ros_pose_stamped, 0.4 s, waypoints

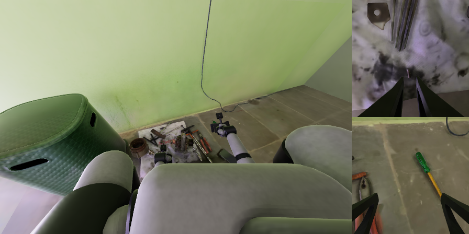R 581 -283 186, 73 -13 -68, 3 -98 22, 89. L 340 147 47, 27 2 -96, 9 -100 0, 17. Base. Camera 61 61 816, 70 0 -71, 0 -100 0
right_pose: {position: {x: 0.5807, y: -0.2832, z: 0.1857}, orientation: {x: 0.913, y: 0.058, z: 0.392, w: 0.095}}
right_gripper: {position: 0.0892}
left_pose: {position: {x: 0.3401, y: 0.1465, z: 0.0466}, orientation: {x: -0.990, y: -0.045, z: -0.137, w: 0.005}}
left_gripper: {position: 0.0174}
base: {forward: 0.0000, left: 0.0000, turn_left: 0.000}

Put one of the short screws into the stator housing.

left_pose: {position: {x: 0.3435, y: 0.1467, z: 0.0403}, orientation: {x: -0.989, y: -0.043, z: -0.140, w: 0.004}}
left_gripper: {position: 0.0180}
base: {forward: -0.0001, left: 0.0002, turn_left: 0.000}
